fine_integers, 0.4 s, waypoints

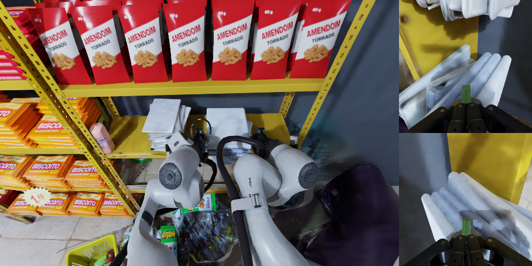R 450 -284 113, 83 13 -54, -54 5 -84, 0. L 468 -88 113, 78 -33 -53, 55 -4 84, 0. Camera -62 -47 752, 66 -3 -75, -8 -100 -3
44972,-28405,11324,-15979,15574,-7349,0,46800,-8798,11288,17054,13621,5803,25

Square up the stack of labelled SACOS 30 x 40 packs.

45352,-29093,9109,-16123,15633,-6901,45,47249,-8316,9093,17210,13680,5615,41
